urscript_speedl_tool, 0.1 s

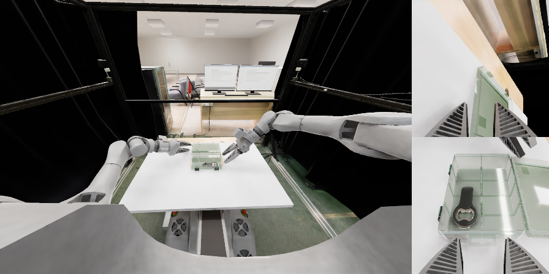R 124 509 542, -64 76 -2, -3 0 100, 61. L -118 503 639, 63 50 60, 47 -86 23, 36. Base. Camera 548, 0 55 84, 100 0 0

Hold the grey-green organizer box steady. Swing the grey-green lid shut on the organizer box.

speedl(in_tool([0.000, 0.000, 0.000, 0.00, 0.00, 0.00]), a=5) # right
rq_move(123) # right
speedl(in_tool([0.000, 0.000, 0.000, 0.00, 0.00, 0.00]), a=5) # left
rq_move(175) # left
set_base([0.000, 0.000, 0.00])
